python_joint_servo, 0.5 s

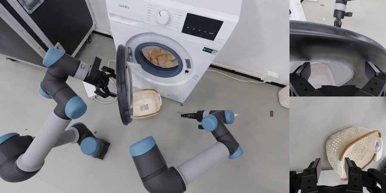R joints -223 -93 105 -73 -61 105, 424 -300 279, 2 64 -77, -41 70 58, 38. L joints -202 -118 90 -97 -128 42, 312 106 627, 19 -74 -65, -97 -24 0, 85. Camera 61 -133 1214, 39 15 -91, 36 -93 0
right.servo_j([-3.895, -1.621, 1.834, -1.278, -1.067, 1.841])
right.gripper.move(0.038)
left.servo_j([-3.526, -2.057, 1.579, -1.700, -2.235, 0.724])
left.gripper.move(0.085)

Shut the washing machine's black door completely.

left.servo_j([-3.930, -2.025, 1.656, -2.116, -1.739, 0.128])
